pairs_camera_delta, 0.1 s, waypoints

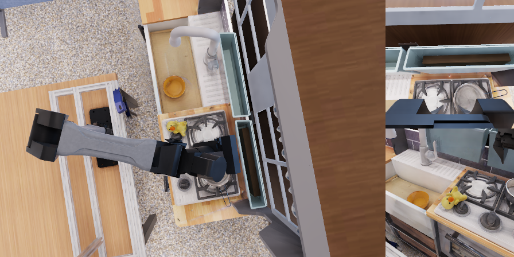R 57 76 842, 62 -4 79, 15 99 -6, 28. Camera 962, 0 -5 -100

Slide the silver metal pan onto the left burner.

position x=-3 y=+7 z=+22 rotation rx=+0.5 ry=-2.3 rz=-0.8
